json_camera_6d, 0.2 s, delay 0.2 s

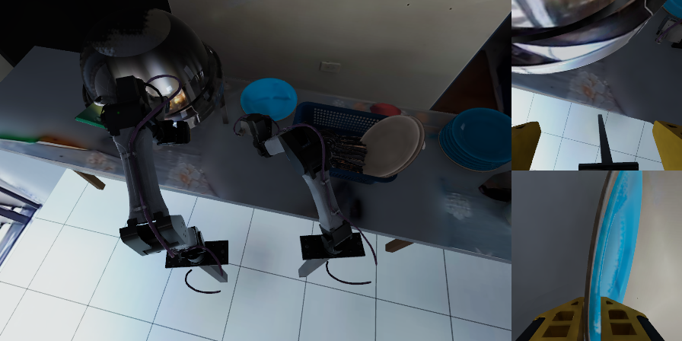R 39 -215 1131, 11 -60 79, 0 -79 -61, 9. L -258 -99 766, 2 3 100, 100 -5 -1, 93. Camera 934, -2 -47 -88
{"right": {"position": [0.039, -0.215, 1.131], "rotation": [-0.994, -0.070, 0.084, 0.004, -0.794, -0.608], "gripper": 0.009}, "left": {"position": [-0.258, -0.099, 0.766], "rotation": [-0.052, -0.998, 0.030, 0.999, -0.053, -0.014], "gripper": 0.093}}

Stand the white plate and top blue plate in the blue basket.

{"right": {"position": [0.043, -0.237, 1.103], "rotation": [-0.991, -0.104, 0.087, 0.023, -0.761, -0.648], "gripper": 0.000}, "left": {"position": [-0.258, -0.099, 0.766], "rotation": [-0.052, -0.998, 0.030, 0.999, -0.052, -0.014], "gripper": 0.093}}
